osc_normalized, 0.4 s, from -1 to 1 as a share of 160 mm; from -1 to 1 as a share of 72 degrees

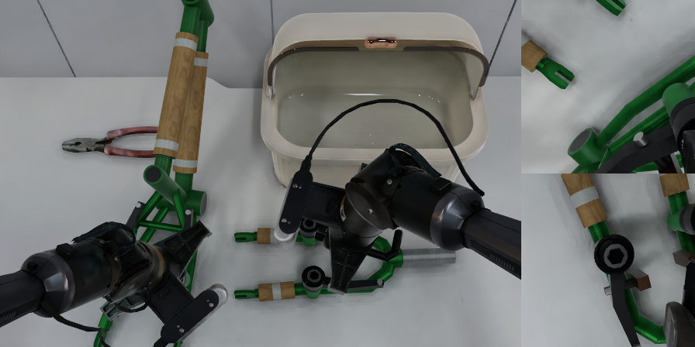R 330 -67 144, 20 13 -97, 95 -28 15, 11. L 295 162 113, 34 -7 -94, -60 75 -28, 0. Camera -13 -8 852, 54 6 -84, 3 -100 -5

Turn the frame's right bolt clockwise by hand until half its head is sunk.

[0.000, 0.000, 0.000, 0.000, 0.000, 0.000, 0.85, 0.001, -0.003, 0.000, 0.006, 0.004, -0.030, 0.27]
